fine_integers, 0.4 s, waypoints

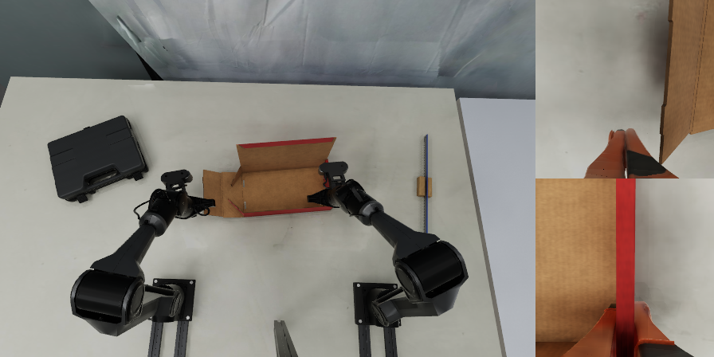R 303 -169 44, 23 1 -97, 10 -100 1, 8. L 245 241 75, 10 -13 -99, 14 -98 15, 0. Camera 60 22 971, 31 0 -95, 2 -100 0
30270,-16941,4380,-31141,-1563,-3672,838,24548,24067,7463,29901,2250,1295,0

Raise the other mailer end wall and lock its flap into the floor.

29611,-17559,3387,-31302,-1284,-3268,0,27808,20526,8444,29708,1946,2455,0
